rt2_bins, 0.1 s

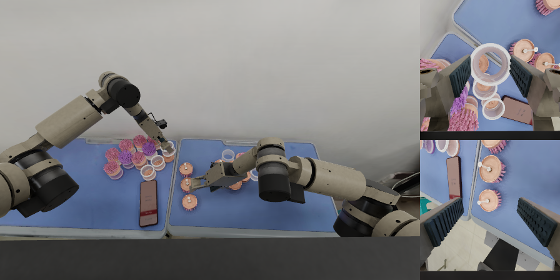R 343 25 101, 7 51 -86, 20 -85 -48, 68. L 520 160 96, 2 -31 -95, -82 -55 16, 46. Base. Head 0 53. Camera 78 0 721, 60 -1 -80, -1 -100 0

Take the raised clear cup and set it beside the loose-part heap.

0 129 126 130 130 137 120 23 126 125 129 123 136 134 145 128 128 128 128 128
